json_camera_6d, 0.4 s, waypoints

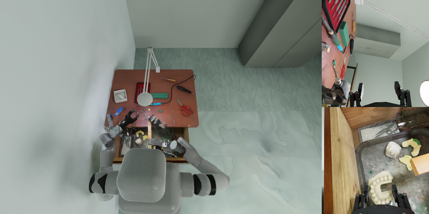R -57 324 1159, -66 25 71, 20 -85 49, 51. L -181 49 1056, 69 -67 27, -21 -54 -81, 69. Camera 1140, -1 -43 -90
{"right": {"position": [-0.057, 0.324, 1.159], "rotation": [-0.723, -0.463, -0.513, 0.200, -0.851, 0.485], "gripper": 0.051}, "left": {"position": [-0.181, 0.049, 1.056], "rotation": [-0.691, -0.506, 0.516, -0.209, -0.544, -0.813], "gripper": 0.069}}

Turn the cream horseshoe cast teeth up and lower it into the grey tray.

{"right": {"position": [-0.064, 0.342, 1.228], "rotation": [-0.830, -0.389, -0.401, 0.200, -0.877, 0.437], "gripper": 0.011}, "left": {"position": [-0.181, 0.048, 1.056], "rotation": [-0.692, -0.506, 0.515, -0.208, -0.543, -0.813], "gripper": 0.070}}
